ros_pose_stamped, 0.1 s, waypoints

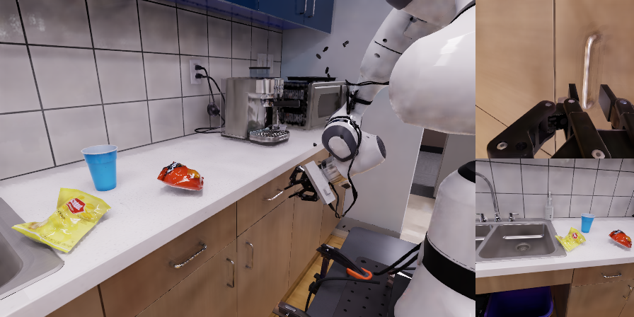R 435 -431 98, 78 -3 -62, 62 -5 78, 28. Camera 87 394 508, 55 -78 -31, -82 -58 0
pose: {position: {x: 0.4349, y: -0.4311, z: 0.0981}, orientation: {x: 0.656, y: 0.618, z: 0.305, w: 0.309}}
gripper: {position: 0.0282}

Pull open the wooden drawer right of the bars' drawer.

pose: {position: {x: 0.4394, y: -0.4296, z: 0.1001}, orientation: {x: 0.649, y: 0.621, z: 0.305, w: 0.315}}
